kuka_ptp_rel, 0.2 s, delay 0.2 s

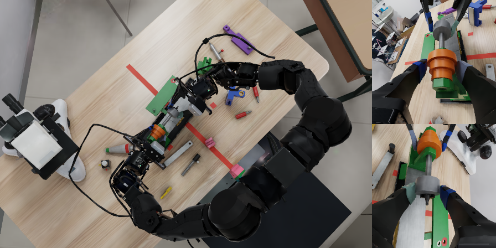R joints 45 27 -69 59 -12 28 36, 339 33 153, 19 85 -49, 83 13 54, 36. L joints -43 -41 70 43 7 -21 -63, 327 116 152, 29 -91 -30, -88 -13 -46, 44. Camera 67 239 1402, 17 -16 -97, -69 -72 0

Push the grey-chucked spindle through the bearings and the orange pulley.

R: PTP_REL {A1 -0.26, A2 -1.38, A3 0.02, A4 0.35, A5 0.31, A6 -0.14, A7 -1.83}
R: GRIP(31.9)
L: GRIP(32.4)
